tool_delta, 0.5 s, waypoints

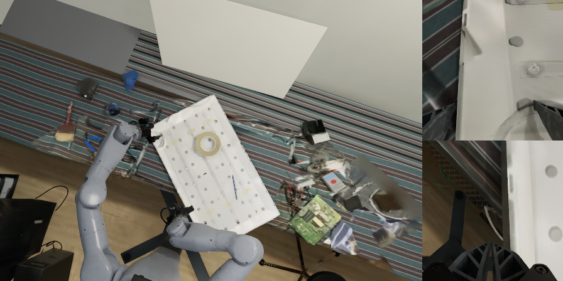R -160 1388 -158, -6 93 37, 89 -12 44, 0. L -302 1399 249, 48 84 24, 47 -1 -89, 77. Camera 1415, 0 99 13, 100 0 0

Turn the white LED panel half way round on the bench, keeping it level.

R500500500500500500500 L501500501500501500501
